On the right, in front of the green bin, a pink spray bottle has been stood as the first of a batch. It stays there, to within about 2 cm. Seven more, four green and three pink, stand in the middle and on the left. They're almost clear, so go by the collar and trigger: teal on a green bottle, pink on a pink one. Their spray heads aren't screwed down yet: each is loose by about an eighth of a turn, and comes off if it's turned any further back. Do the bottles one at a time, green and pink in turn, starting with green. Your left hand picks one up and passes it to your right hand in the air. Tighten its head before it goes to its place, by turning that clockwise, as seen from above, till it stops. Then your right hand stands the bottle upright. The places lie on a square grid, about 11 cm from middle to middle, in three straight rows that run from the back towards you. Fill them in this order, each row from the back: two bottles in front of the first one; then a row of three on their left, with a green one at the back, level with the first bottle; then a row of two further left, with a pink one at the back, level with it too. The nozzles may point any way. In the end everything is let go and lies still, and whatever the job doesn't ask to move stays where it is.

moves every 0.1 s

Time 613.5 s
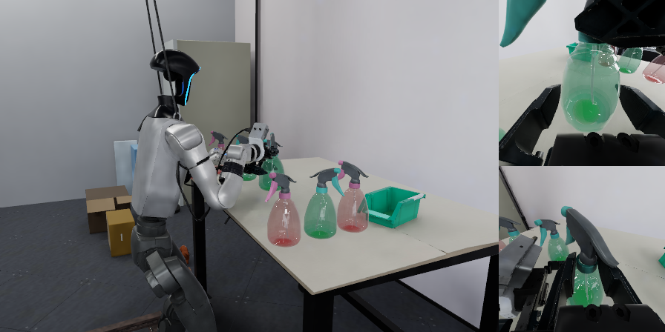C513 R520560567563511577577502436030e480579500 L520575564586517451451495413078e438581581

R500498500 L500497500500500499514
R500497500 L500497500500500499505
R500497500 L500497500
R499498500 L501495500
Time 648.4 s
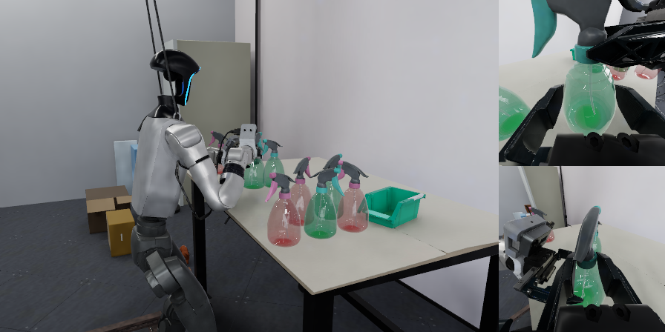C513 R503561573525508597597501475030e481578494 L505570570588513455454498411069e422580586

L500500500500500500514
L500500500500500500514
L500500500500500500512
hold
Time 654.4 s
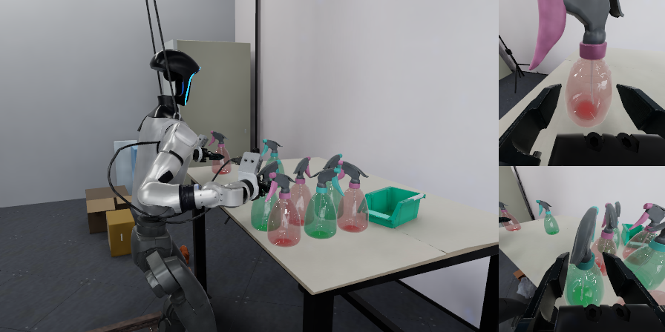C513 R511571503557506582582502443051e440569466 L469581667582517555557496418081e418570598

R490498487 L515509509
R487497482 L511507505
R483497484501498500500 L506505501501501502460
R481497488501497500500 L505502500501501501460
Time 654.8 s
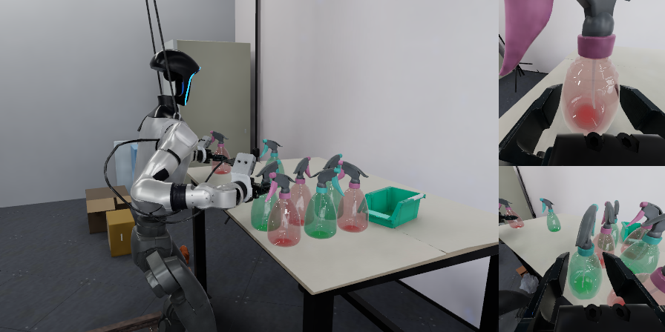C513 R506571498555508583583502444051e437566466 L472583669581518556557497418075e422568600

R478498500501493500500 L504501499501501501460
R476499510501491500500 L504501498500501501460
R474499527501486500500 L505497495500503501460
R472500540502483500500 L506493493500504501490
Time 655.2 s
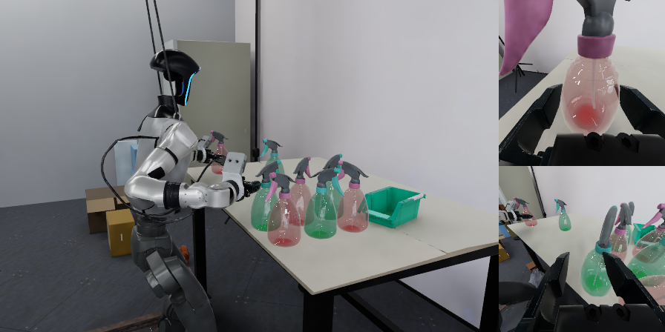C513 R498571503545507589589502454051e434565467 L472583669581519555556498417075e421568600

R476498551502482500500 L511488481500510500490
R480496556503482500500 L515482472500515499490
R488492560504485500500 L522479454500523498490
R492490561504488500500 L526480442499528498490
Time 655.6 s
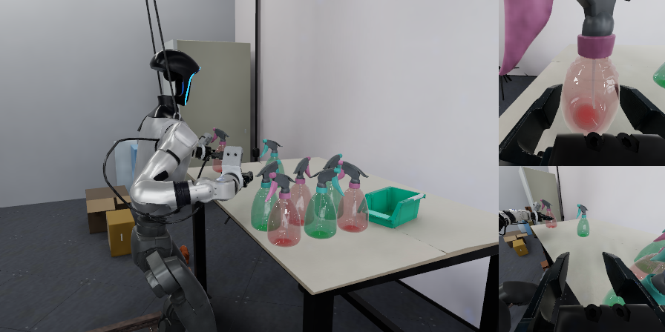C513 R493568522528503596596500472051e438569468 L475578659589520540541499409075e417569598

R496489561504492501500 L530482433500532497490
R498490560503494502500 L531485430499534497490
R504490558501496503500 L530489428499534498490
R507491556500496503500 L529492428498533499490
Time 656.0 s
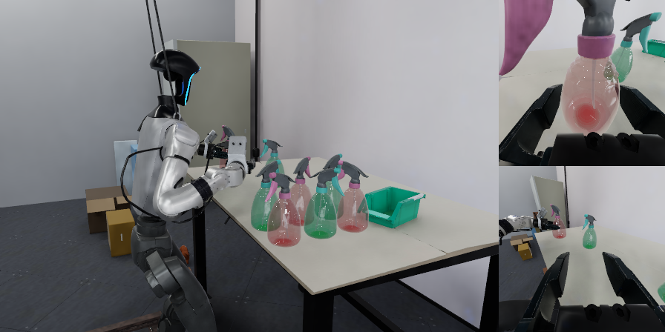C513 R496563542522498598598500478051e452575471 L484574635598519503504499400075e414570597

R510493549498496503500e556509520 L528493427499533499490
R510496542497496504500e552503521 L527495427498533499490
R509499532496496505500 L527495427498533498490
R508499525497497505500 L526497428498533499490
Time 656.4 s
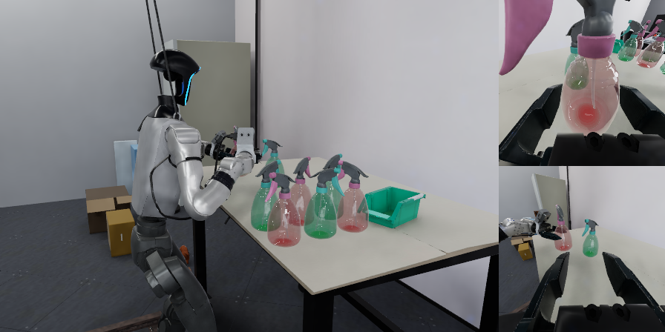C513 R501559555519501598598500481051e469577478 L493572611592519466466498406075e417571597

R506501517497497504500 L526499428498534499490
R504500514498497503500 L526500428498534500490
R500500509499498502500 L525502430499532500490
R498499506 L523504433499531501490
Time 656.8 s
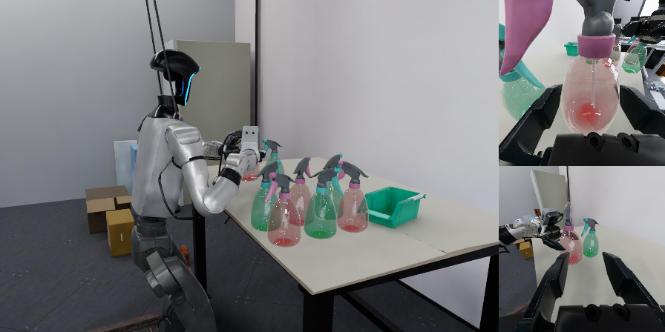C513 R503560558519504598598502481051e474577481 L502571587572517433432498426075e428571598

R496499504 L518504444499526501490
R496498504 L515504454499522501490
R495498504 L510503467500515501490
R496498503 L508501475500512500490
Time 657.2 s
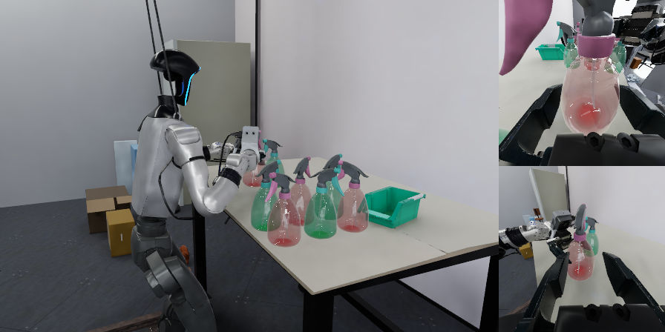C513 R503560558519505598598502481051e474577481 L506572573555518418417497444075e438571596

R496497503 L504499485500507500490
R496497503 L503498491499504499490
R496497503 L502497494
R496497503 L503496495
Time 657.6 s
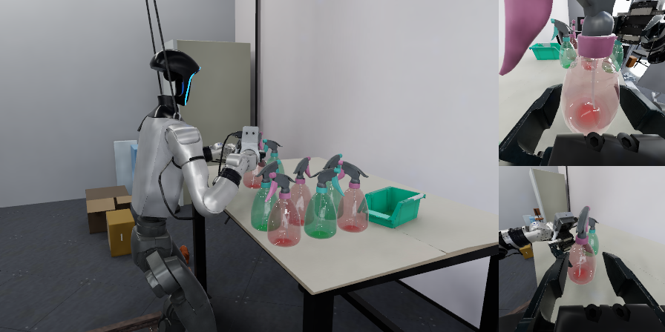C513 R503560559519505598598502481051e474577481 L507573571552518417416496447075e439571596

R496497503e504497499 L503496495
R496498503 L502496495
R496498503 L502495494
R497498504 L502495494
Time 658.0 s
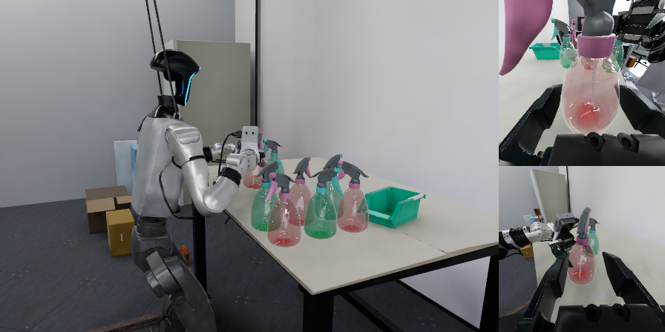C513 R503560559519504598598502481051e475576480 L507573571552518417416496447075e439571596

R497498503 L502495494
R497498503 L502495494
R497498503 L502495494
R497498503 L502495495
R497498503 L502495495
R497498503 L502495494
R497497503 L502495495
R497498502 L502495495
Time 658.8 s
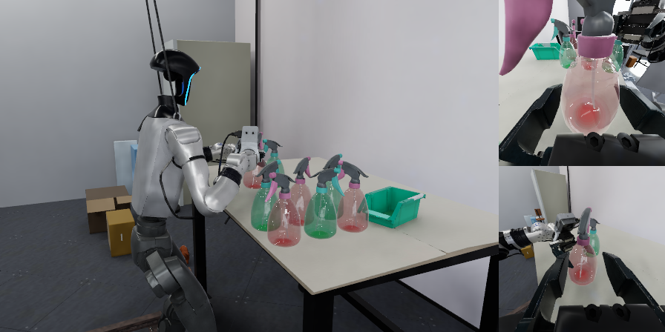C513 R503560559518504598598502482051e475576481 L507573571552518416416496447075e439571596

R498498501 L502495495
R498499501 L502495495
R498499501 L502495495
L502496496
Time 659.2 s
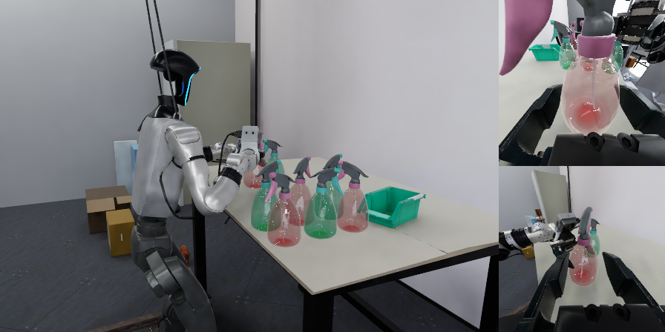C513 R502560559518504598598502482051e475576481 L507572570551517416415497447075e440571596

L501497497
R498499501 L501499498
L501499498
L500499498
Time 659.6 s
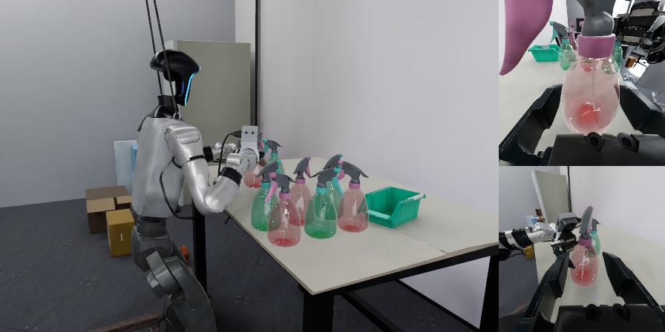C513 R502560559517504598598502483051e475576481 L507572570551517416415497448075e440571596

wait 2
R501500506
R503500511
R506502523499500500500
R508505530
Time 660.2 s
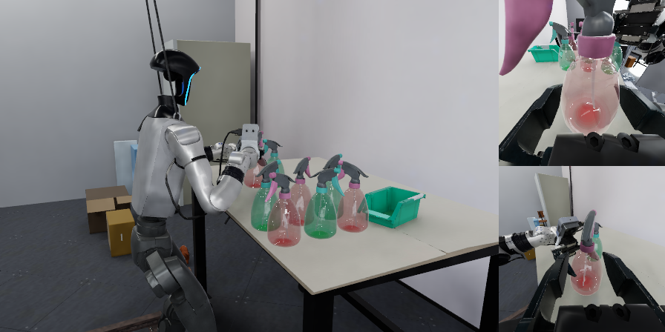C513 R502558565515502599599502485051e478577485 L507572570551517416415497448075e440571596

R508507531
R508508526497501500500
R506506519497501499500
R505504513
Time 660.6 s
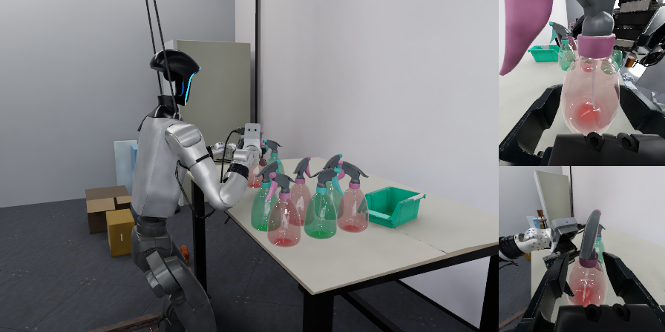C513 R504559573515504599599502485051e482577493 L507572570551517416415497448075e440571596

R504504507499502499460
R503502503499502499460
R503500501500501499462
R500500500500500499470
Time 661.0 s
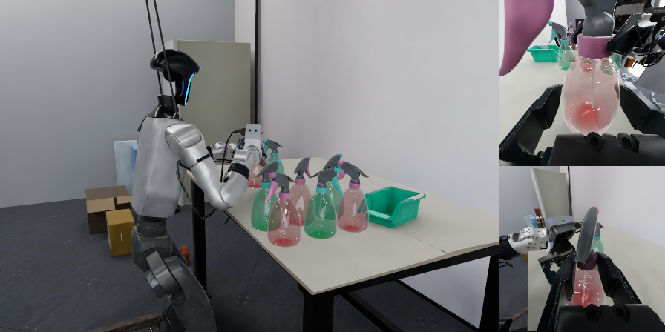C513 R505560575517505598599502483030e482577494 L507572569550517415414497448075e440571596

R500500500500500499471
R500500500500500499471
R500500500
hold
R501499500500504499490 L501501501500495500490
R501498500500508499490 L501501501500490500490
R502499500500513500490 L501501501500484500490
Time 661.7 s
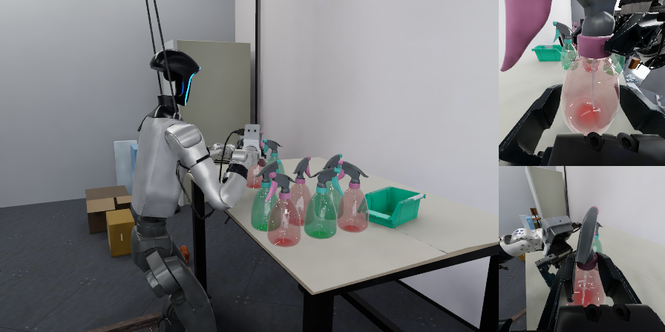C513 R505561574522506597597502478030e481578495 L507572570557517419419497442075e437572595

R502497500501516499490 L502499502500480500490
R502497499501517499490 L502499502500479500490e477508496
R502496499501517498490 L502498502501479500490e480508494
R502497499500515498490 L502499502501481501490
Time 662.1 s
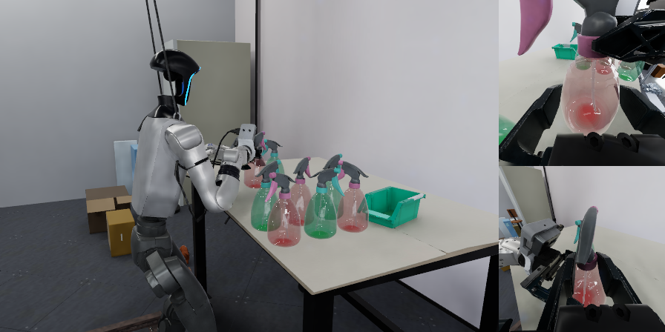C513 R506560574540506591591502459030e477580498 L508572570575516435435497424075e430575593

R502498499500514498490 L501500502501483501490
R501498499500510499490 L501501502501487501490
R500499500500508499490 L500502502501489501490
R501499500500507499490 L500502502501491500490
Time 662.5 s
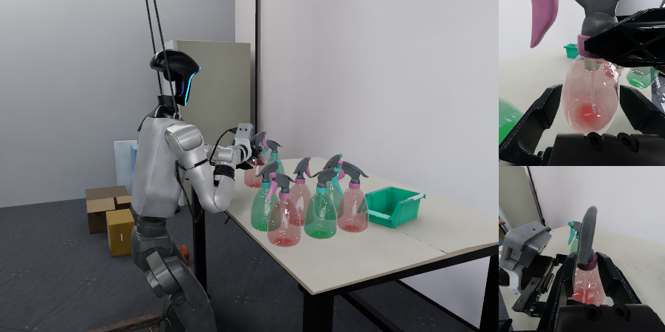C513 R506560574551505586586501449030e475582501 L508571570583516447447496415075e427577590

R500500500500506499490 L500502503502492500490
R500500499500505500490 L500502502502494501490
R501500499500505500490 L500502502502494501490
R501500500500504500490 L500503502501495501490
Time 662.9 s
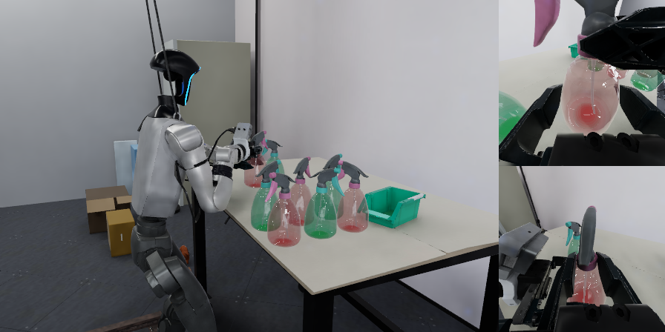C513 R506560574555505583583501444030e474582503 L508571570586517453453496412075e426578589

R500500500500500500490 L500500500500500500490
R500500500500500500490 L500500500500500500490
hold
L500501502
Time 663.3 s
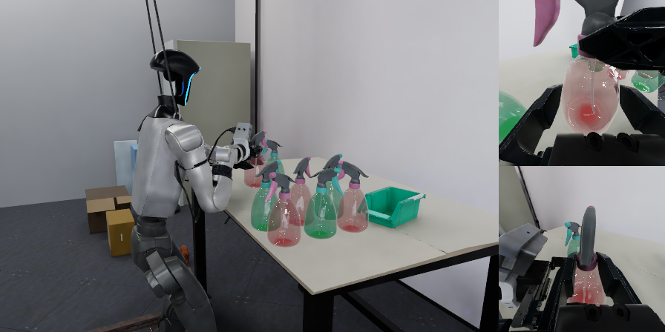C513 R507559574556505583583501444030e474582503 L509571570587517453453496412075e426579589

hold
L500501501501499500514
L500501501501499500508
L499501501500500500507
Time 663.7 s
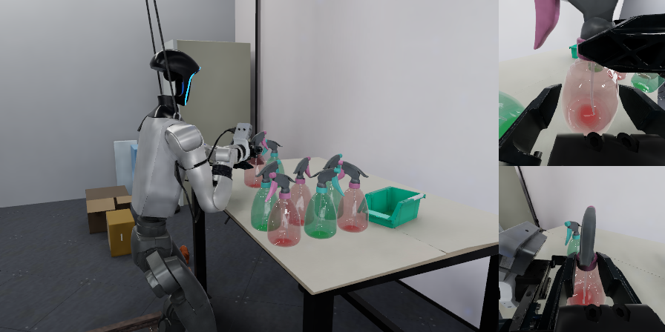C513 R507560574556505583583501444030e474582503 L509571570587516453453496412081e426579589

L499502501
L500502502
L500503502
L500503502
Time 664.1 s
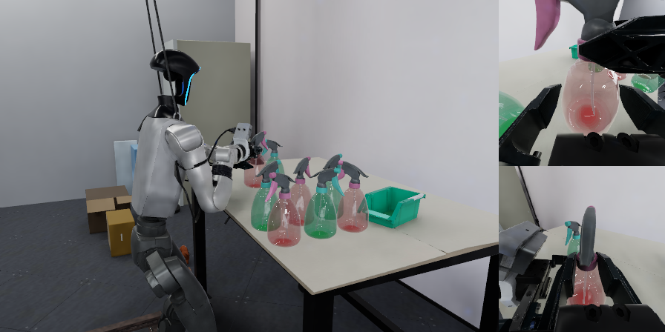C513 R507560574556506583583501444030e474582503 L509571570587516453453496412081e426579589

L494502505
L488502508
R506501497500502500490 L476501516501498501500
R512502494500503500490 L469499521
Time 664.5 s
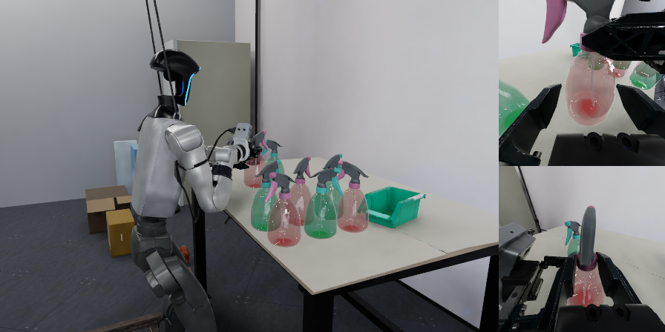C513 R507560574556505583583501444030e474582503 L503572574587517454454495411081e421578589

R530504485500508500490 L474500528501494499500
R544507477499512501490 L483501532501490498500
R558508470500517501490 L500509544502482498500
R564508466500520501490 L512516554501475499500
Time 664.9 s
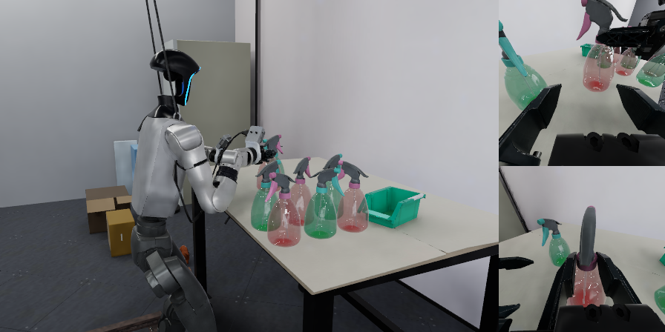C513 R521563567567507574574502433030e475581500 L499572585593515466466495406081e415578588

R568509465501523500490 L521523560502470500500
R568508465501525500490 L523525561502468500500
R560507470501523499490 L520524553503472501500
R553508473501520499490 L516522544503477502500
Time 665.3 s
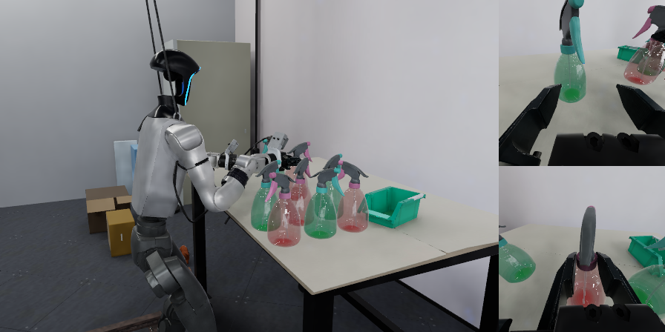C513 R542567556584508554554503416030e478580500 L508578604599512499500496400081e421581585

R539510480501515499490 L510517529503485502500
R530511484500511499490 L507514519502490502500
R518509491500507499490 L503509510502495502500
R511506495500504498490 L501506504502498502500
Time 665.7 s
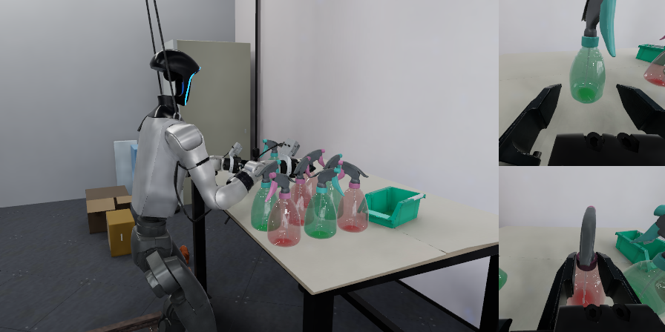C513 R551571552590507544544504410030e479580501 L511581611599513511511497401081e425581584

R505504497 L499504501
R503504498 L499504500
R502503498 L499504500
R501503498 L499504500
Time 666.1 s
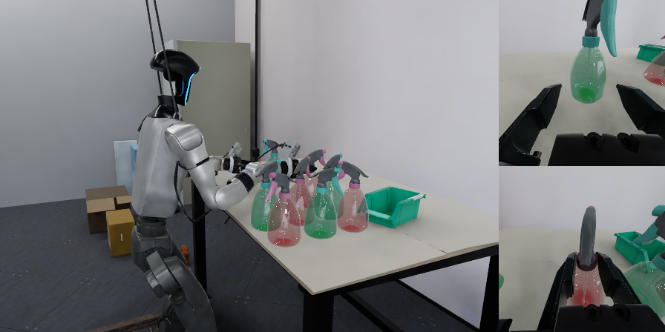C513 R552571551590505543543504410030e478580502 L511581611599513511512497401081e425581584

R501503498 L499504500
R501503498 L499504500
R501503499 L499504500
R501503498 L499504500
R501503498 L499504499
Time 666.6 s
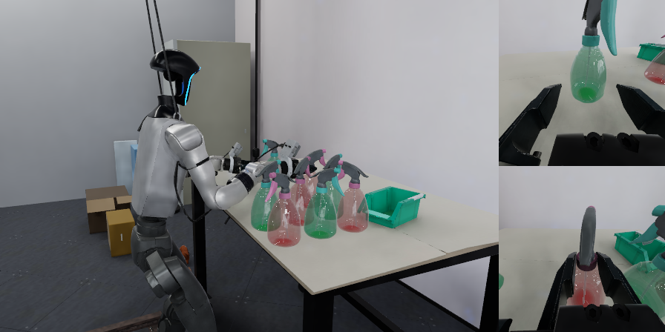C513 R552571551590505543543504410030e478580502 L511582611598513511512498401081e425581584

R501503499 L499503500
R501503499
R501503498
R501503499
R501503499
R501503499
R501503499
R501503498
R501503498
R501503499
R501503499
R501503498
R501503499
R501503499
R501503498
R501503499
R501501499499500501523 L507500500
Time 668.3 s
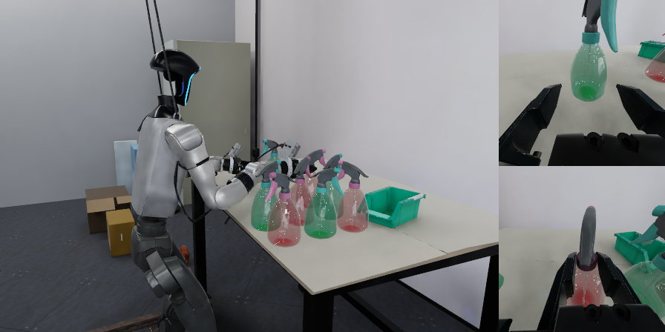C513 R552572551590506543543504410031e478580502 L511582611598514511512498401081e426581584

R501500499499500501523 L514500500
R501499499499500501519 L527500501500500499500
R501494499 L536501502499500498500
R497492497 L535503502
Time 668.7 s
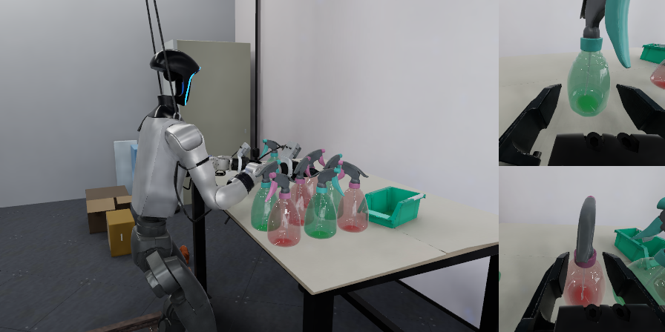C513 R551574551590509543543502410051e478580501 L520582612599512511511498401081e433580585

R493491496502500498500 L529505502
R484491491502500498500 L520505501
R477491489502499498500 L515503500
R467487492503495497500 L509501499500500500460
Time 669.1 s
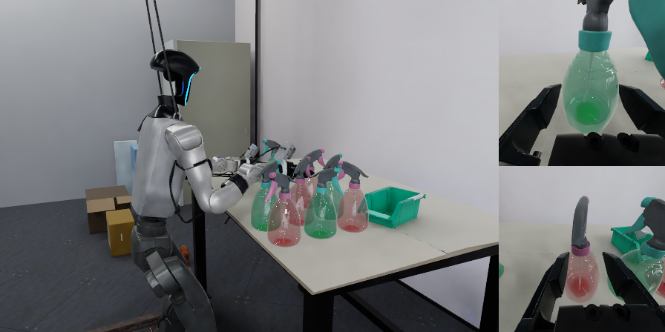C513 R546573547590509542542502409051e474582498 L526583613598513512512498401079e440578586

R460484496503490496500 L505498498500500499460
R455480505504481495500 L503498497500501499460
R452477514505474494500 L503498497500501499460
R451475521506469495500 L502492494500503499460
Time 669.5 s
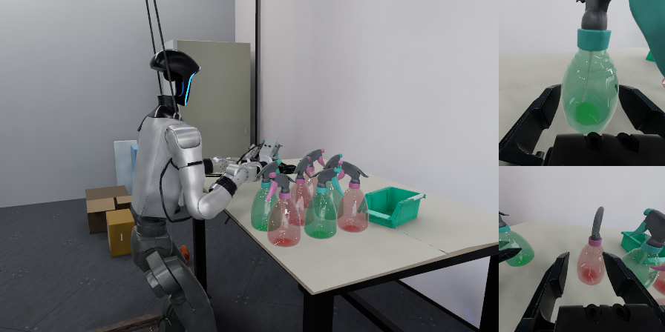C513 R531569548580505560560501420051e468582489 L527583613598513512512499401077e440578586

R451475523507467495500 L500487492500505499490
R452474522507465496500 L495481479500515499490
R454474519506465497500 L490477468499523499490
R458475515505468499500 L485477456498533499490
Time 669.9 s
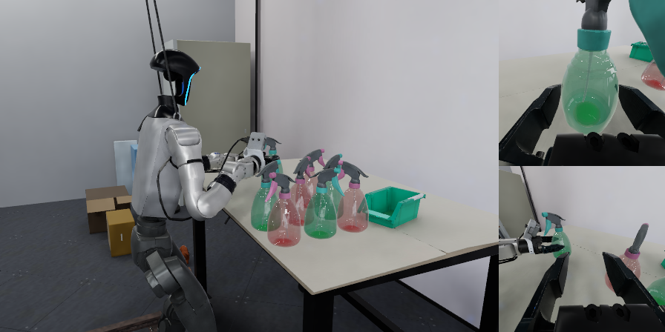C513 R515562556549499587587502451051e470580483 L524579606599514494494500400077e437577589

R463475513504470499500 L482477448498538498490
R470480509502475500500 L479478446498541498490
R477483506501479500500 L478479445498542499490
R485489503501486501500 L478479448497540499490
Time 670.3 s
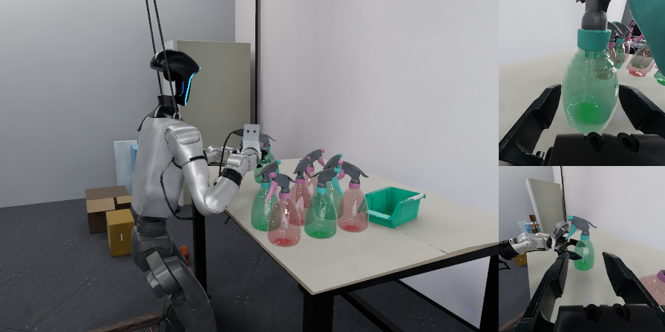C513 R505557560522498598598501478051e475577482 L516573588585514449448499414077e435574594

R490491502501490501500 L479479450497539498490
R495494500501495501500 L482484459497533499490
R499495499 L484486467498528499490
R500496499 L489489478498519499490
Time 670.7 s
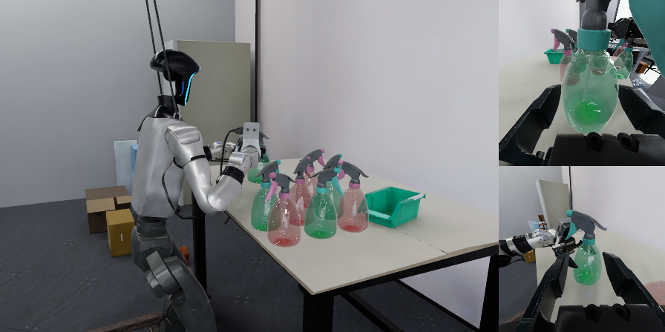C513 R503556560516498599599502484051e477576482 L509569574559513420420497440077e439571596

R501495499 L493491486498513499490
R501495499 L497492493498506499490
R501495499 L500493497498503498490
R501495498 L501493499
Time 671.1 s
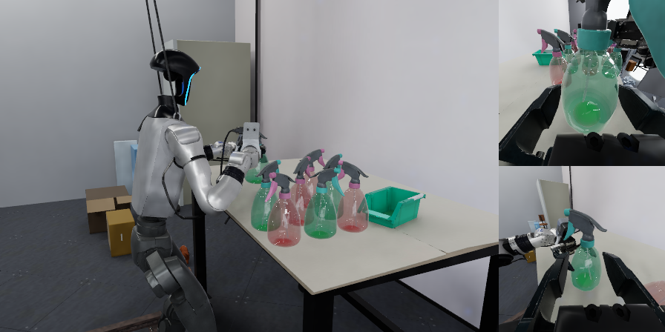C513 R503556560516498599599503484051e477576482 L507569571553513416415497447077e440570596

R501495498 L501493500
R501496499 L501493500
R501496499 L501493500
R501496499 L502493499
R501496499 L502493500
R501496499 L502493500
R501496499 L502492500
R500496499 L502492499
R500496499 L502492499
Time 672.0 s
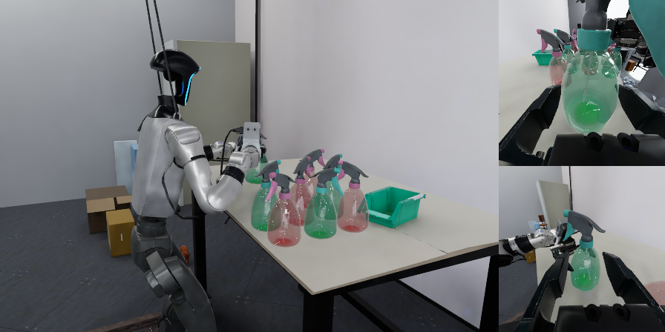C513 R503555560516498599599503484051e477576482 L507569571552513416415497447077e440570596

R500497499 L501492499
R500497499 L501492499
R500497500 L501492499
R500497500 L501493500
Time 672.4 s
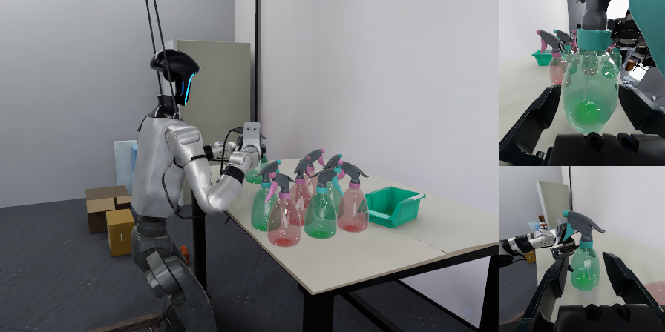C513 R503555560516498599599503484051e477576482 L507568571552513416415497447077e440570596

R500498500 L501493500
L502494500
L502494500
L502494500
L501495500
L501495500
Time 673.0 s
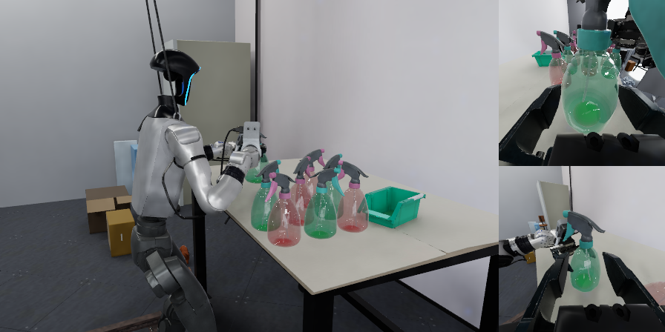C513 R503555560516497599599502484051e477576482 L507568571552512415415497447077e440570596

L501495500
L501495500
L501495500
L501495500
L501496500
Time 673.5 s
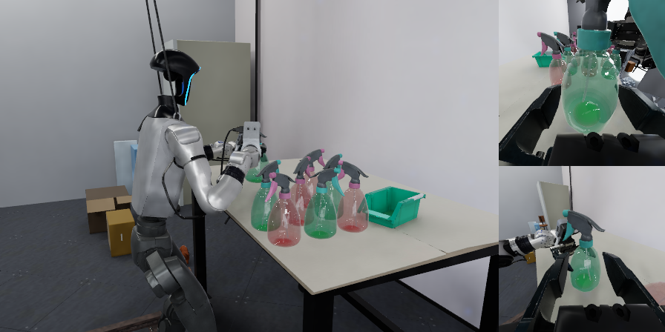C513 R503555560516497599599502484051e477576482 L507567571552512415415497447077e440570596

L501497500
L501497500
L501497500
L501498500
R502500505 L501498500
R503501510 L501498500
R505502522499500499500 L501498500
R507504531 L501498500
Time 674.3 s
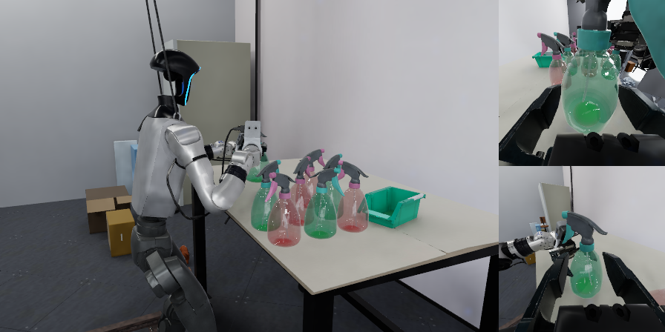C513 R504554565515496599599502486051e479576486 L507567571552511415415497447077e440570596

R507505532 L501498500
R506508528497501500500
R504506520
R502503515
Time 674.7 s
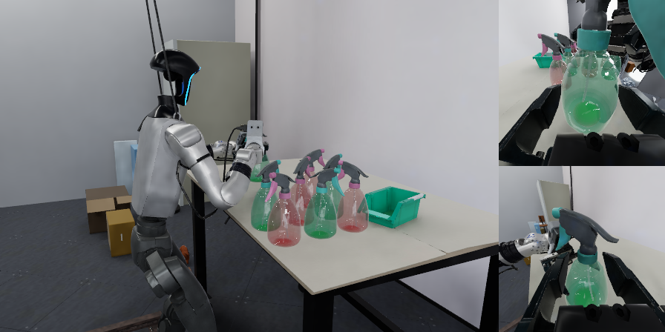C513 R506555573515498599599503485051e483576493 L508567571552511415415497447077e441570596

R501502508499501499460
R501500504499500499460
R500500502500500499462
R499499502500500499470
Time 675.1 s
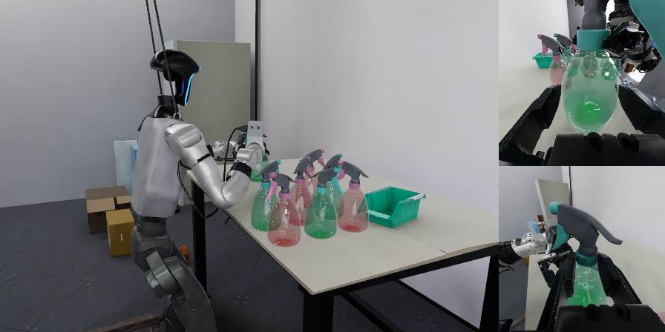C513 R507556575515498599599503485030e484576494 L507567571552511415415497448077e440570596

R499499501500500499470
R499499501500500499470
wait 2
R500498501500504499490 L500501500500495500490
R500498501500508499490 L500502500500490501490
R500498500500513499490 L500501500500484501490e477508500
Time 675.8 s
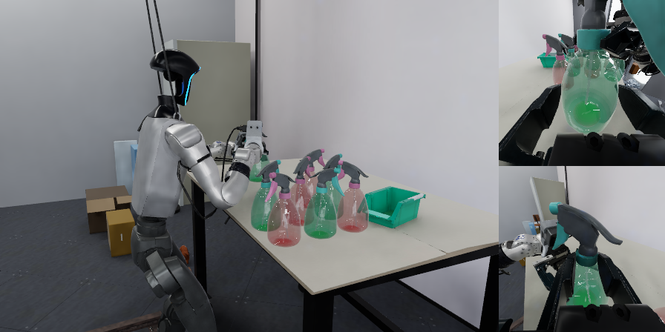C513 R507556575522499598598502478030e483577495 L508567571559511420419497441077e438572596

R500498500500515499490 L500501500501480501490
R500498500500516498490 L499500500501479501490
R501498500500516498490 L499501500501479501490
R501497500501515498490 L500500501501481501490
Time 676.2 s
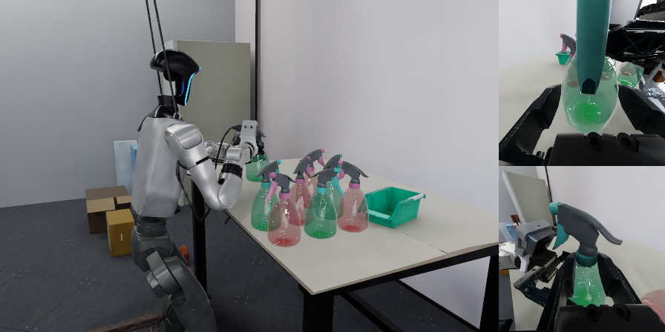C513 R507556575539499592592502461030e479579498 L508567572576511437436497423077e430575594

R501498499500513499490 L500501501500484501490
R500498499500510499490 L500502501501487501490
R500499499500508499490 L499503501501489501490
R500499500500507499490 L499503502501491501490
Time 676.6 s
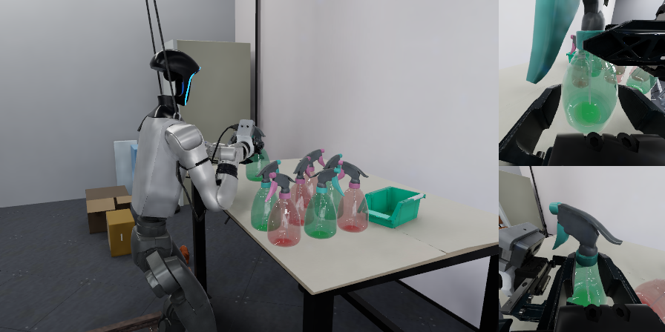C513 R508555575550499587587501450030e477580501 L508566572585511448448496415076e427577591

R500500500500506499490 L499504502501492501490
R500500500500505499490 L500504502501493501490
R500500500500500500490 L500500500500500500490
R500500500500500500490 L500500500500500500490
